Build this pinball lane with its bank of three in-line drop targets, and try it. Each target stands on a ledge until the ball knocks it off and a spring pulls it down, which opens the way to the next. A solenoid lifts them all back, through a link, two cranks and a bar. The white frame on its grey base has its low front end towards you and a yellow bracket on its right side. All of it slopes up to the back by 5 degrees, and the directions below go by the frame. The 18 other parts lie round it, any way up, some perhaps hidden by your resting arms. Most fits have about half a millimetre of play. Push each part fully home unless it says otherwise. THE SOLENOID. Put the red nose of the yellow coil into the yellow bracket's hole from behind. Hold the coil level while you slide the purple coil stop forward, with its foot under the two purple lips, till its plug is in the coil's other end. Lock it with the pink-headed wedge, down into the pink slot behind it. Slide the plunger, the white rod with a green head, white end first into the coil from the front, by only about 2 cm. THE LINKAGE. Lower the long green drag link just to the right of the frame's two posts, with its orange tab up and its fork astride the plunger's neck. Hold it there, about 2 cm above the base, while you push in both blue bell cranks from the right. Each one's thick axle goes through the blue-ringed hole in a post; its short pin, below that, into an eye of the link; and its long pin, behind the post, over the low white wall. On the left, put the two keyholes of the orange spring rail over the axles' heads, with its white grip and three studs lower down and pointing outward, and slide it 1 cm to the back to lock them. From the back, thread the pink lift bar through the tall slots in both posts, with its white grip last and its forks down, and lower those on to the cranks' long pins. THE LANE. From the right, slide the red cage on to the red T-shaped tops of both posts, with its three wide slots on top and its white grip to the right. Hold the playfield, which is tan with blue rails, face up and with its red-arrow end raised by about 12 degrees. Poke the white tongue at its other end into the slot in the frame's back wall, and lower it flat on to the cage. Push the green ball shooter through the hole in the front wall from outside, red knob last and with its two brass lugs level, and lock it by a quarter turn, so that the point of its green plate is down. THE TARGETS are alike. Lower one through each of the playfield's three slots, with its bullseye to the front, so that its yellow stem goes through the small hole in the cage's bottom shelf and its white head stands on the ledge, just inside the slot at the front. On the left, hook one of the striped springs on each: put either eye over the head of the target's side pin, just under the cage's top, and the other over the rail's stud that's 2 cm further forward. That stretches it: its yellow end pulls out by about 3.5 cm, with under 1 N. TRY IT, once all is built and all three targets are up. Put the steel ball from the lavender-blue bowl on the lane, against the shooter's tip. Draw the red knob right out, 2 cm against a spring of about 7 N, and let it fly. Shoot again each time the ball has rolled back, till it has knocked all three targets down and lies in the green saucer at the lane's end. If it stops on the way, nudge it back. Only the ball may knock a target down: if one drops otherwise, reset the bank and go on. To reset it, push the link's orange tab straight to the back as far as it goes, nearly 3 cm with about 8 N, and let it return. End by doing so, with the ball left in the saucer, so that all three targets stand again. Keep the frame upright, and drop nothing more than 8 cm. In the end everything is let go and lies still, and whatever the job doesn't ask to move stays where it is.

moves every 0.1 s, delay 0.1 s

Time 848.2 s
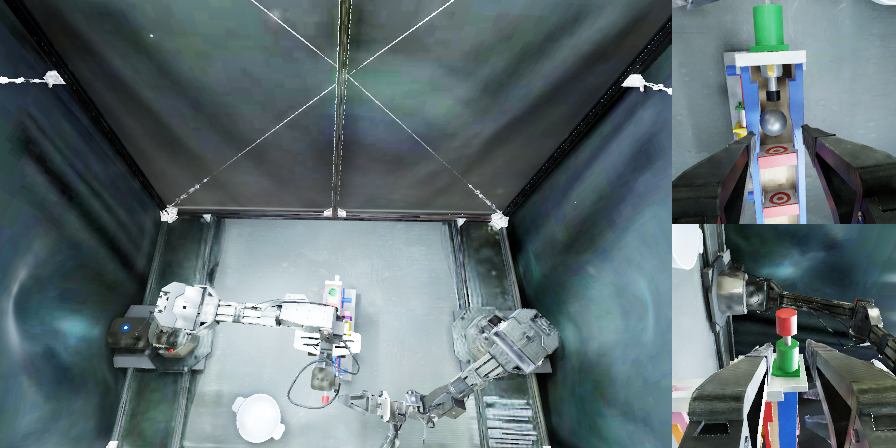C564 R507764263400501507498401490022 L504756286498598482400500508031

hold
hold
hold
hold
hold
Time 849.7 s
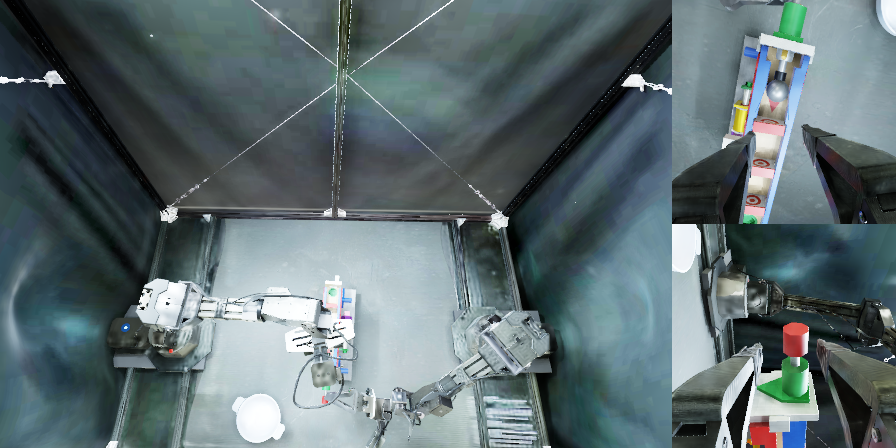C564 R499765264400502507497401490037 L503746289513598484403509478032

R498497499 L495494501500482492500
R498497499 L495494501500482492500
R498497499 L495494500500482492500
R498497499 L496494501500482492500
R498497499 L496494501500482491500
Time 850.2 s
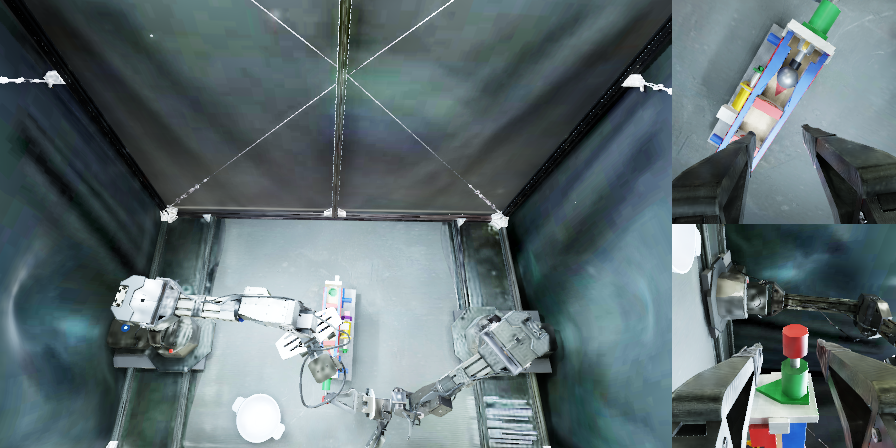C564 R499765264400502507497401490037 L500742292530595491418521446032

R498497499 L496495502500481492500
L496495502501481492500
L496495501501482492500
L497495501501482492500
L497495502501482492500
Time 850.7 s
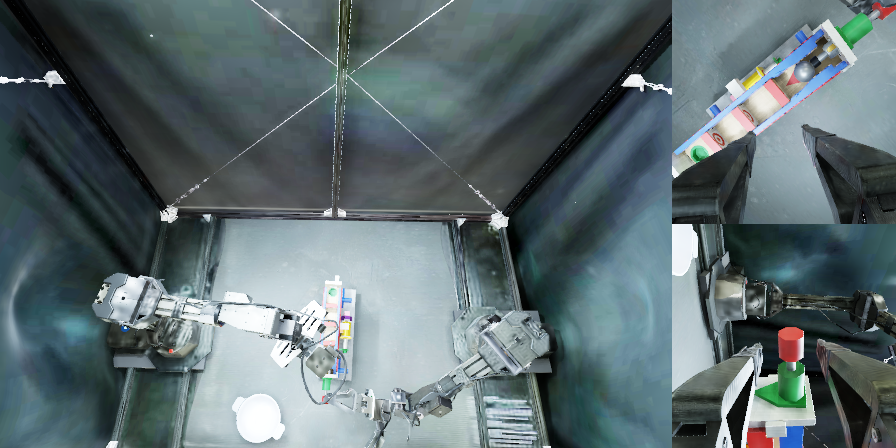C564 R498764264400502506498400490037 L497739294542590503443529423032

L496495502501482492500
L496495503501481492500
L497495503501481492500
L497496502501482493500
L498496502502484494500
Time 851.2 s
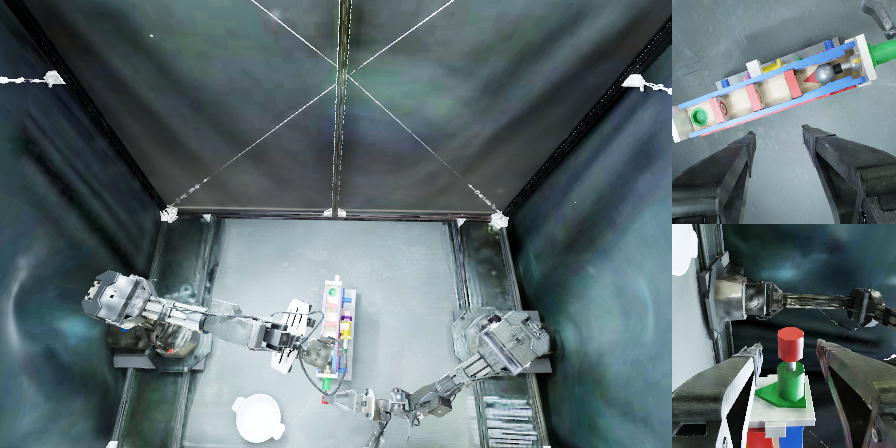C564 R498764264400502507498400490037 L495736296550585517474533409032

L498498501502490496500
L498498501502490496500
L498498502501489496500
L498499501502490496500
L499499501502492497500
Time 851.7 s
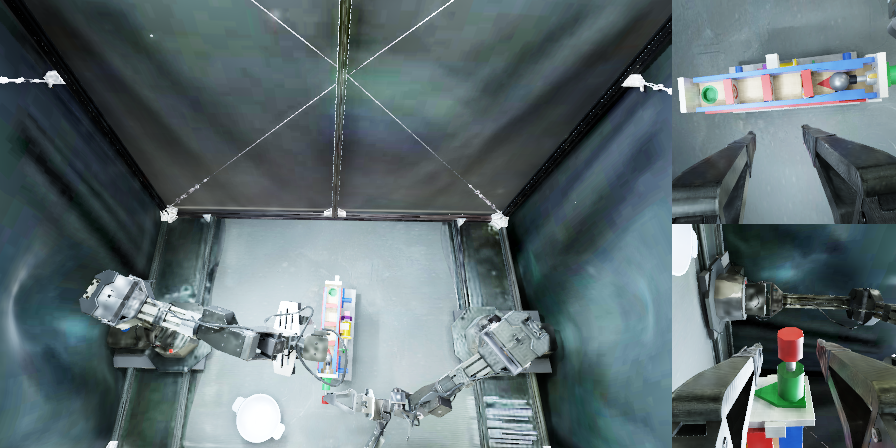C564 R498764264400502507498400490037 L493734298551582526493534406032

L500499500502494498500
L500499500502494498500
L501500499502497498500
L502501498
L502502498
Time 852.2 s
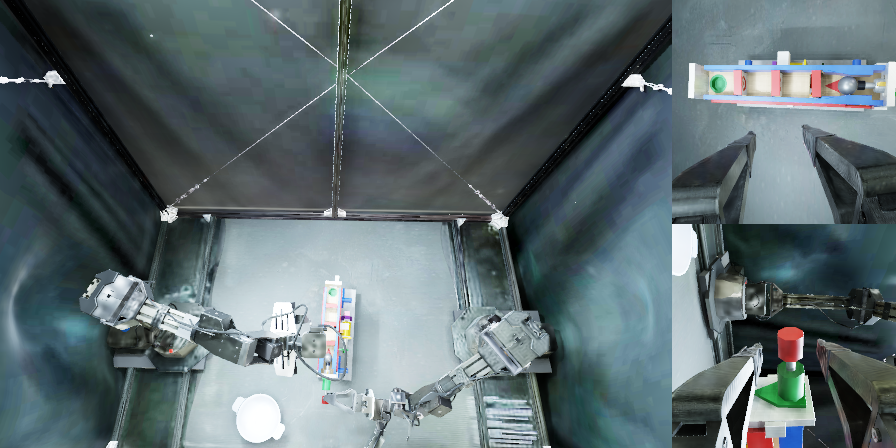C564 R498764264400502507498400490037 L492733299552580531503535406032

L502501498
L502502499
L502502497
L502502498
L502502498
L502502498
L503501497
L503501498
L502502498
L502502498
L503501497
R500500500500500500463 L503501498
R500500500500500500463 L502502497
R500501500501500500477 L502502498
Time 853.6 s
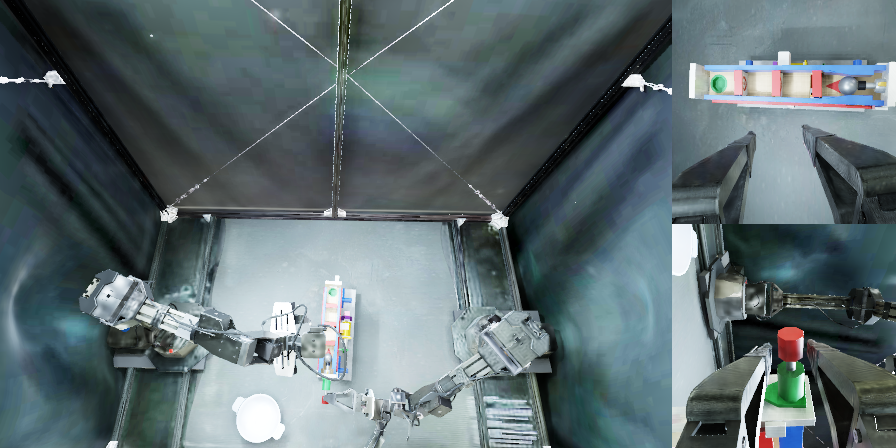C564 R498764264400502507498400491017 L492733299552580531503535406032

R500500500500500500485 L503501498
R500501500500500500485 L502501498
R500500500500500500485 L502502498
L502502498
L503501498
L503501498
L502502497
L502502497
L503501498
L502501498
L502502498
L502502498
L503501498
L503501498
L502502498
L502502498
R500501495 L503501498
R499501489 L503501498
R499501490 L502502498
R499502486 L502502497
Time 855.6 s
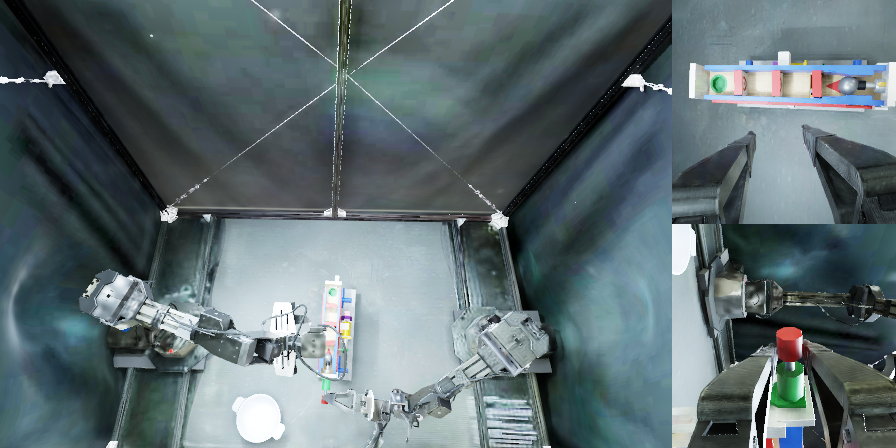C564 R498764264400501508498400491016 L492733299552580531503535406032

R500502483 L503501498
R500503480501497499490 L503501498
R500503483501497499490 L502502497
R500502483501497500490 L503501498
R501503482501497499490 L503501498
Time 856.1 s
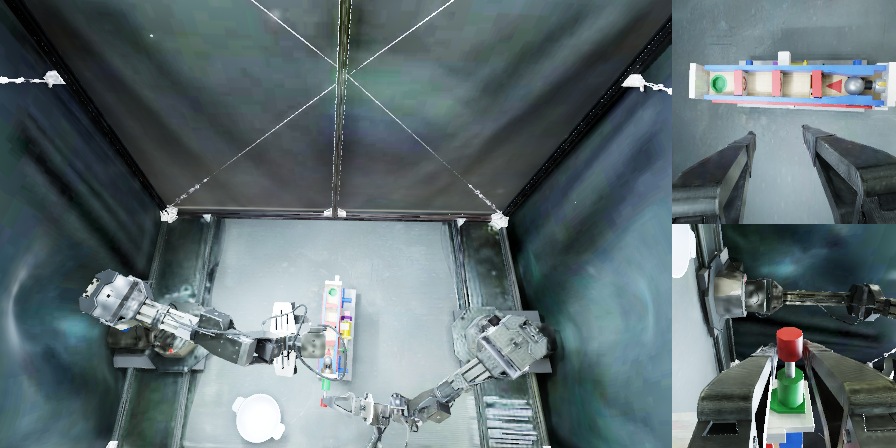C564 R497764262401501510498400491016 L492733299552580531503535406032

R500502480501497499490 L503501498
R500503480501497499490 L502502498
R501502480501496500490 L502502498
R501502484501496500490 L502502498
R501501485501496500490 L502502498
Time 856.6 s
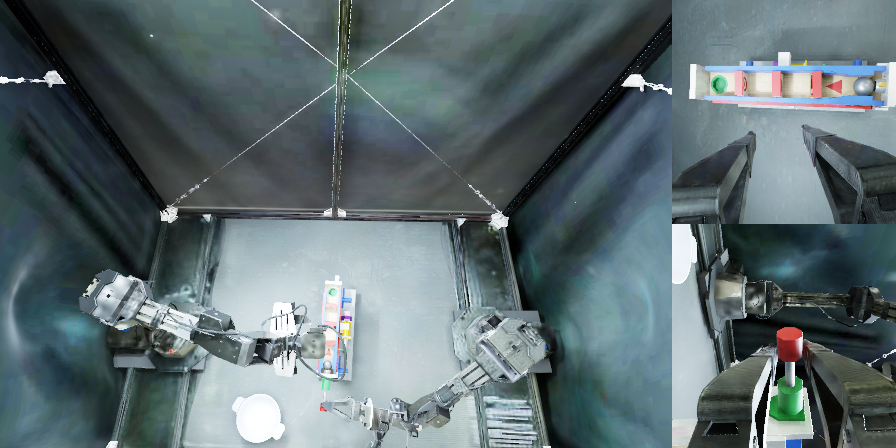C564 R497764260401501511498400491016 L492733299552579531503535406032

R501502485501496499490 L502502498
R501502485501496499490 L502502498
R501502485501496499490 L502502498
R501503486501496499490 L502502498
R501502486501496500490 L502502498
R501503486501496499490 L502502499
R501503486501496499490 L501502499
R501502486501496499490 L501503500
R501502486501496499490 L502503500
R501502486501496499490 L501503500
R501503486501496499490 L501502500
R501503484501496499490 L501503500
R501502482501496499490 L501503500
R501503482501496499490 L501502500
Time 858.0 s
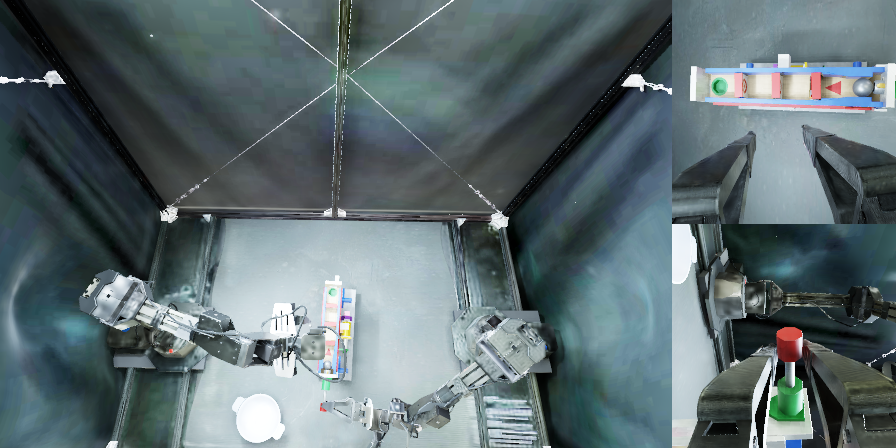C564 R497764260401501511498400491016 L492733298553579531503536407032

R501503483501496500490 L501503500
R501502485501496500490 L501503500
R501503486500496499490 L501503500
R501503485500496499490 L501502500
R501502485500496499490 L501502500
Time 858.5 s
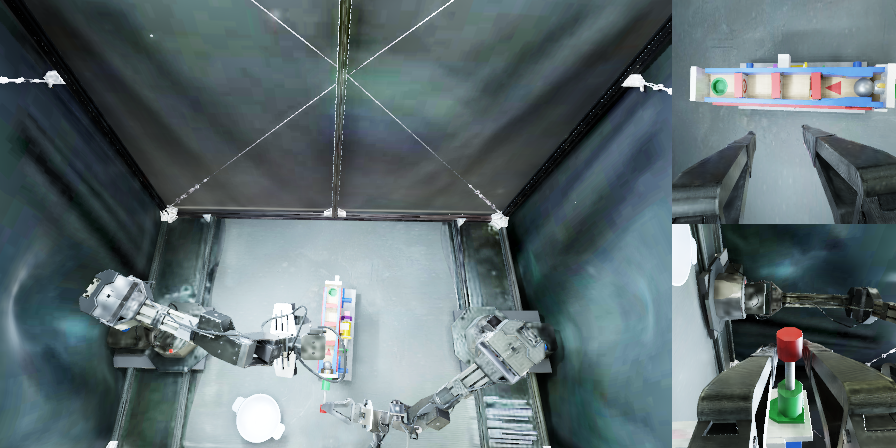C564 R497764259401501511498400491016 L492733298552579532502536407032

R501502485500496499490 L501502500
R501502485501496499490
R502502485501496499490 L500502500
R501502486501496499490
R501502486501496499490
R501502486500496499490
R501502486500496499490
R501502486501496499535
R501502486501496499535
R502501487500496500527
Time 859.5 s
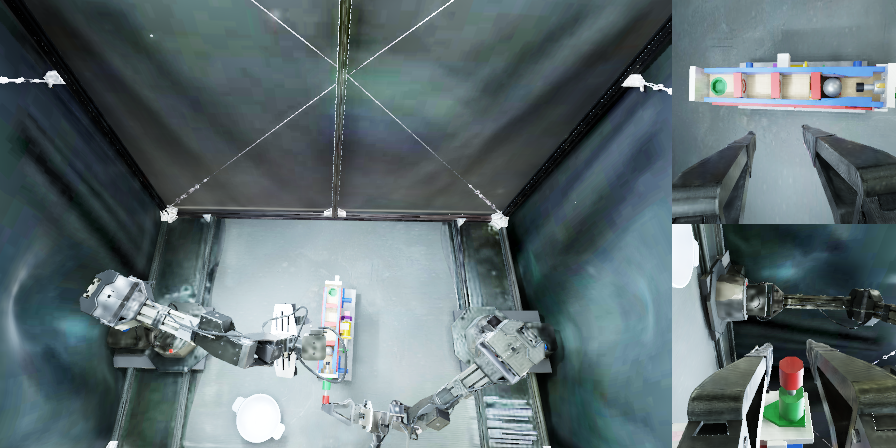C564 R497765258400502510497400491033 L492733298552579532502536407032

R501500493500498500508
R500501496
R500501496
R500500496
R500500496
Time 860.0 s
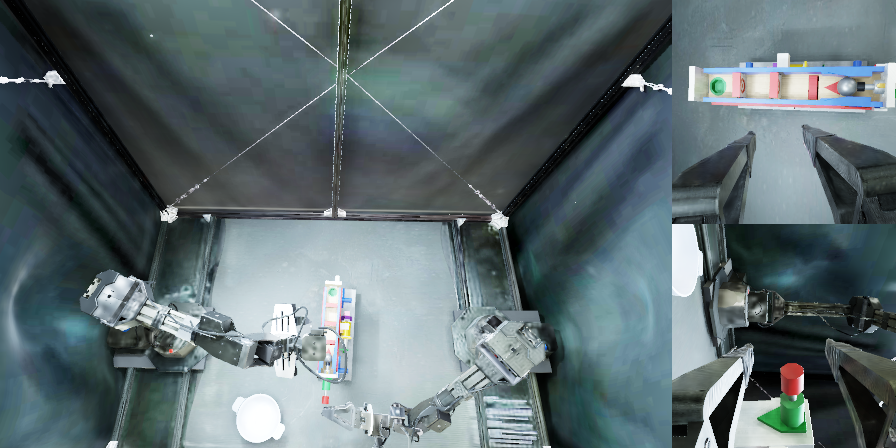C564 R497765256400502508497401490050 L492734298552579532502536407032

R501500496
R501499497
R501500497
R500500498
hold
hold
R500499498
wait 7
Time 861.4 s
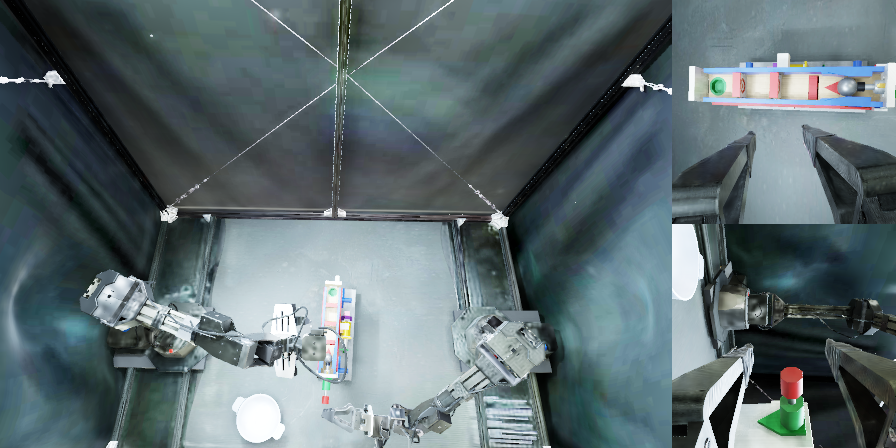C564 R497765255400502507497400490050 L492734298552579532502536407032

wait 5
R501499507500500500486
R501499513500500500486
R501499512500500500492
R501498516
R502497518
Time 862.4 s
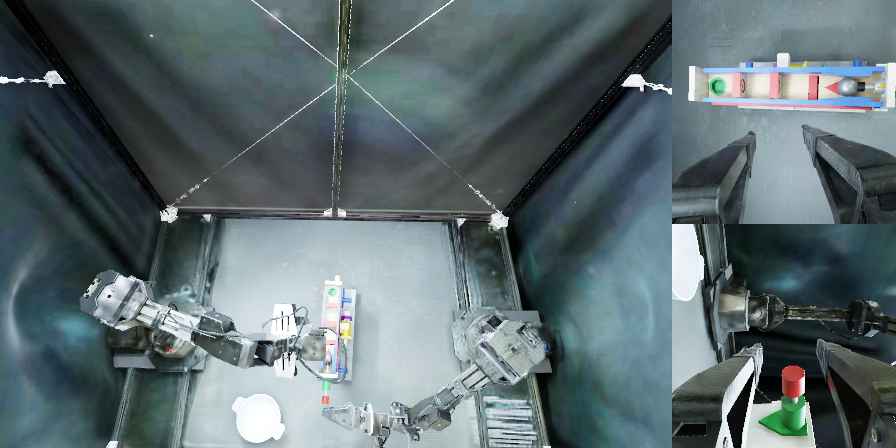C564 R497765256400502506497400490037 L492734298552579532502536407032

R503497517
R502498515
R502499513
R502499513
R502498514
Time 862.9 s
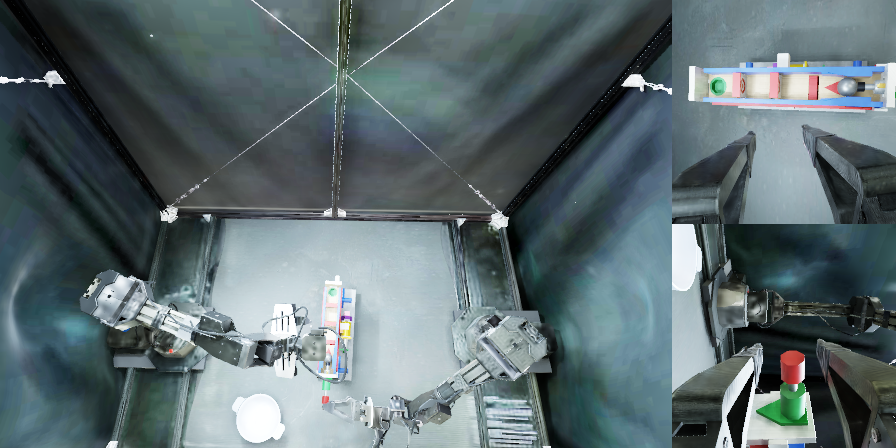C564 R497765259400502506498400490037 L492734298552579532502536407032

R502498515
R503498514
R502499512
R502498509
R502499507
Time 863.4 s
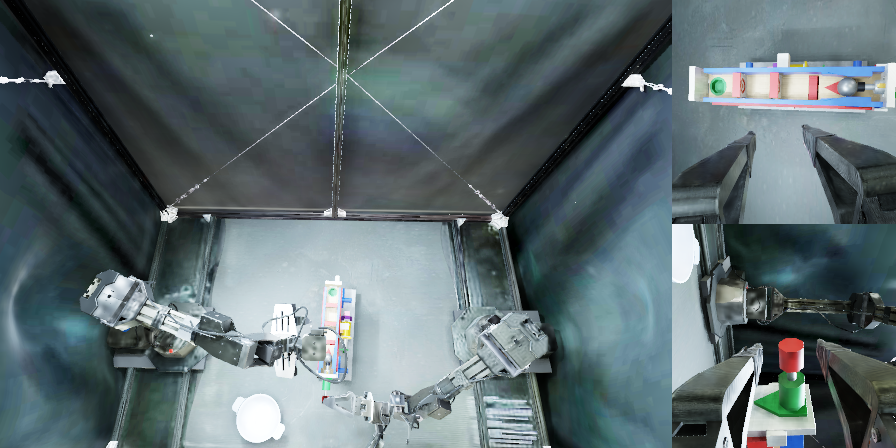C564 R498764262400502506498400490037 L492734298552579532502536407032

R502500507
R502500507
R502499507
R502499507
R502499507
R502499507
R502499507
R501499505
R501500503
R501501502
